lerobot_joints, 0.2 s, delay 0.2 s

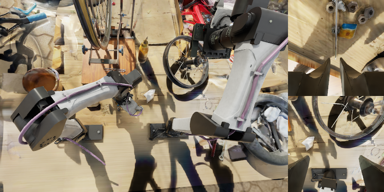R joints -12 87 114 -90 -5 -9, 275 -277 287, 48 0 -88, -2 -100 -1, 87. L joints -51 90 55 -55 0 84, 188 57 20, 1 1 -100, -71 70 0, 16. Camera -6 0 712, 26 -13 -96, -3 -99 12
{"right_j1.pos": -11.6, "right_j2.pos": 87.0, "right_j3.pos": 114.5, "right_j4.pos": -89.6, "right_j5.pos": -5.5, "right_j6.pos": -9.2, "right_grip.pos": 100, "left_j1.pos": -50.9, "left_j2.pos": 90.4, "left_j3.pos": 55.4, "left_j4.pos": -55.1, "left_j5.pos": -0.4, "left_j6.pos": 84.0, "left_grip.pos": 18}

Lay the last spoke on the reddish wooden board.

{"right_j1.pos": -11.6, "right_j2.pos": 87.0, "right_j3.pos": 114.5, "right_j4.pos": -89.6, "right_j5.pos": -5.5, "right_j6.pos": -9.2, "right_grip.pos": 100, "left_j1.pos": -51.7, "left_j2.pos": 90.4, "left_j3.pos": 56.1, "left_j4.pos": -55.7, "left_j5.pos": 1.5, "left_j6.pos": 84.4, "left_grip.pos": 19}
